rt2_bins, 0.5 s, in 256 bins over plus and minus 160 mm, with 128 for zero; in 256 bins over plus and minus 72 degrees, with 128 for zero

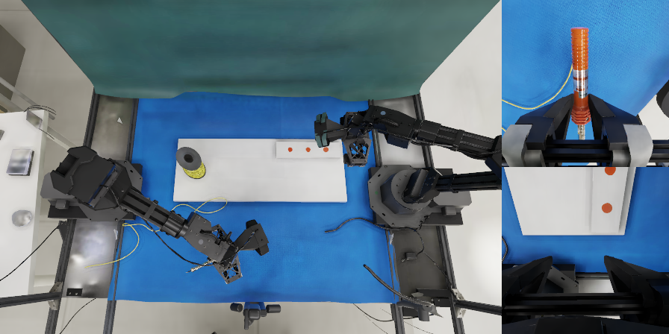R 107 -271 153, 0 0 -100, 100 1 0, 64. L -195 83 78, 2 2 -100, -90 -44 -2, 16. Camera -233 4 1010, 31 1 -95, 2 -100 0

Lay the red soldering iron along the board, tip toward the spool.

0 128 128 128 128 128 128 0 128 128 128 128 128 128 255
